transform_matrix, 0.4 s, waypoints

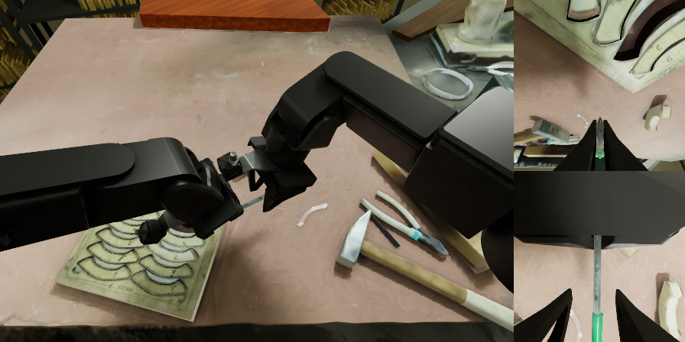R 513 -19 93, -18 33 -93, 88 48 0, 43. L 488 35 84, 18 -33 -93, 88 47 0, 7. Camera 275 -7 500, 58 -1 -81, -1 -100 0
right matrix: -0.438 0.880 -0.183 0.513 0.815 0.475 0.331 -0.019 0.379 -0.004 -0.926 0.093; gripper: 0.043
left matrix: -0.434 0.883 0.181 0.488 0.819 0.470 -0.330 0.035 -0.376 0.005 -0.927 0.084; gripper: 0.007

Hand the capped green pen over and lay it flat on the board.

right matrix: -0.435 0.884 -0.172 0.529 0.822 0.468 0.324 -0.044 0.367 -0.001 -0.930 0.138; gripper: 0.044
left matrix: -0.490 0.849 0.197 0.483 0.788 0.529 -0.316 0.050 -0.372 0.001 -0.928 0.083; gripper: 0.000
